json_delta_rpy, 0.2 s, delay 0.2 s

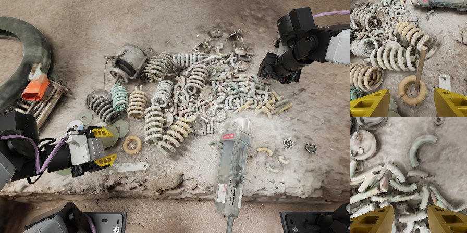R 440 -233 83, 39 -6 -92, -26 -96 -4, 33. L 186 237 124, 37 -79 -50, -93 -26 -27, 44. Camera 40 77 582, 45 0 -89, 0 -100 0

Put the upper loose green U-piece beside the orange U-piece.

{"right": {"position": {"x": 10.3, "y": -1.2, "z": -3.9}, "rotation": {"roll": 0.1, "pitch": 0.2, "yaw": -1.8}, "grip": 0.36}}
